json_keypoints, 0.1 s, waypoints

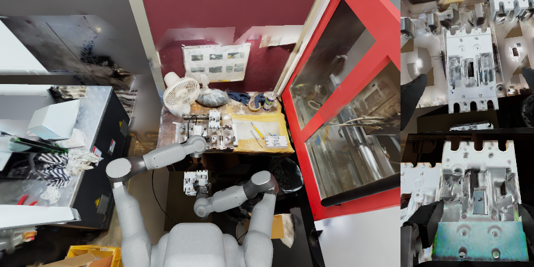R 428 -6 -84, 67 0 -74, 0 -100 0, 74. L 630 4 159, 54 -3 -84, -7 -100 -1, 96. Camera 65 -26 1229, 49 3 -87, 1 -100 -2
{"right": {"points": [347.6, -6.5, 5.5, 427.7, 40.8, -83.7, 427.9, -53.3, -83.9]}, "left": {"points": [565.5, 7.5, 259.8, 626.3, -53.8, 158.3, 634.1, 61.7, 159.2]}}

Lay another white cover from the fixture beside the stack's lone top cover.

{"right": {"points": [347.6, -4.0, -12.3, 427.5, 22.8, -101.8, 427.6, -30.5, -101.7]}, "left": {"points": [573.9, 8.4, 231.3, 634.3, -53.1, 129.2, 641.9, 64.0, 130.6]}}
